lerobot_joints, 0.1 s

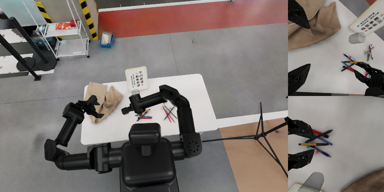R joints -99 -4 114 -97 -55 67 22, 429 19 97, 19 -4 -98, 95 27 17, 32. L joints -18 71 -18 -109 25 37 -61, 445 312 169, 22 -53 -82, -93 -38 0, 95. Camera -156 10 1437, 48 -3 -88, -11 -99 -2
{"right_j1.pos": -99.2, "right_j2.pos": -3.6, "right_j3.pos": 113.6, "right_j4.pos": -96.6, "right_j5.pos": -54.9, "right_j6.pos": 67.1, "right_j7.pos": 22.3, "right_grip.pos": 34, "left_j1.pos": -18.4, "left_j2.pos": 70.7, "left_j3.pos": -18.0, "left_j4.pos": -108.9, "left_j5.pos": 24.8, "left_j6.pos": 37.0, "left_j7.pos": -60.6, "left_grip.pos": 100}

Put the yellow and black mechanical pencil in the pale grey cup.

{"right_j1.pos": -98.6, "right_j2.pos": -3.2, "right_j3.pos": 114.0, "right_j4.pos": -95.8, "right_j5.pos": -54.4, "right_j6.pos": 66.6, "right_j7.pos": 22.3, "right_grip.pos": 18, "left_j1.pos": -18.4, "left_j2.pos": 70.7, "left_j3.pos": -18.0, "left_j4.pos": -108.9, "left_j5.pos": 24.8, "left_j6.pos": 37.0, "left_j7.pos": -60.6, "left_grip.pos": 100}
